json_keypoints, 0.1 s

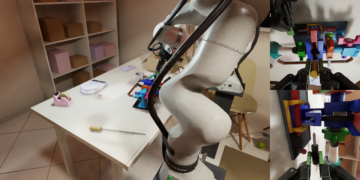R 354 -82 66, 93 21 -30, 29 6 95, 14. L 347 0 210, 31 6 -95, -21 98 0, 17. Camera -104 936 642, 49 -73 -48, -83 -55 -1
{"right": {"points": [242.5, -107.4, 102.0, 349.2, -83.2, 49.9, 359.1, -81.0, 82.1]}, "left": {"points": [309.7, -7.8, 323.9, 342.7, 17.8, 209.9, 350.4, -18.0, 210.0]}}

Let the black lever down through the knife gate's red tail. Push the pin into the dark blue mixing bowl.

{"right": {"points": [242.6, -107.6, 102.0, 351.2, -82.8, 56.5, 357.1, -81.6, 75.6]}, "left": {"points": [308.7, -8.5, 315.1, 343.5, 9.4, 201.2, 347.9, -10.6, 201.2]}}
